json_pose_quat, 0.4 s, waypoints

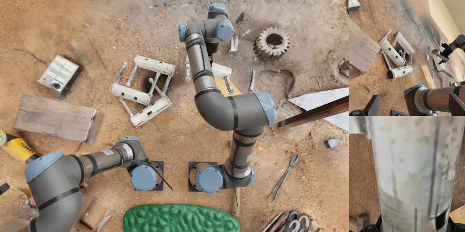R 568 -154 208, -54 4 -84, 84 -4 -54, 71. L -14 602 478, 69 -56 -47, 4 -61 79, 88. Camera 80 3 1257, 21 1 -98, 2 -100 -1
{"right": {"position": [0.568, -0.154, 0.208], "rotation": [0.208, -0.697, -0.660, 0.188], "gripper": 0.071}, "left": {"position": [-0.014, 0.602, 0.478], "rotation": [0.403, 0.837, 0.182, 0.323], "gripper": 0.088}}

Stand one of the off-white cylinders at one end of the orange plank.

{"right": {"position": [0.525, -0.212, 0.191], "rotation": [0.259, -0.510, -0.784, 0.241], "gripper": 0.032}, "left": {"rotation": [0.403, 0.837, 0.182, 0.324]}}
